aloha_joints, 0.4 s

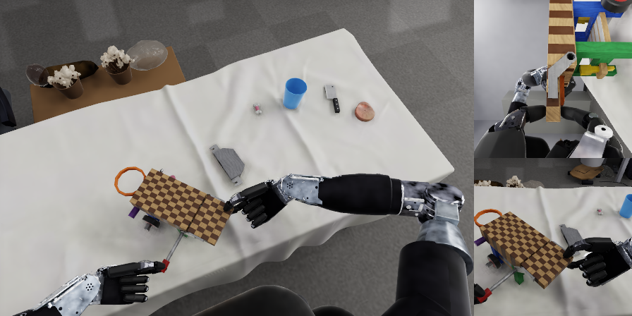R joints -46 -53 59 -104 -137 35 -21, 313 -66 119, -3 100 0, 1 0 -100, 15, tips 27 23 142, 16 60 140, 2 26 75, -14 30 76, -32 34 79. L joints -65 72 -88 -109 132 38 3, 256 95 100, -15 -99 -1, -1 1 -100, 13, tips -16 30 138, -5 67 134, 6 33 70, 22 35 69, 39 39 70. Camera 125 -7 764, 41 -18 -89, -39 -92 1
[-1.126, 1.249, -1.534, -1.908, 2.308, 0.667, 0.056, 0.12, -0.016, 0.030, 0.138, -0.005, 0.067, 0.134, 0.006, 0.033, 0.070, 0.022, 0.035, 0.069, 0.039, 0.039, 0.070, -0.807, -0.925, 1.025, -1.808, -2.393, 0.605, -0.374, 0.15, 0.027, 0.023, 0.142, 0.016, 0.060, 0.140, 0.002, 0.026, 0.075, -0.014, 0.030, 0.076, -0.032, 0.034, 0.079]

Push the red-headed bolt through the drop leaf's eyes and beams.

[-1.146, 1.200, -1.530, -1.875, 2.343, 0.665, 0.084, 0.00, -0.016, 0.029, 0.139, -0.005, 0.067, 0.134, 0.006, 0.033, 0.070, 0.022, 0.035, 0.069, 0.039, 0.039, 0.069, -0.807, -0.925, 1.025, -1.808, -2.393, 0.605, -0.374, 0.00, 0.027, 0.022, 0.142, 0.016, 0.060, 0.140, 0.002, 0.026, 0.075, -0.014, 0.030, 0.076, -0.032, 0.034, 0.079]
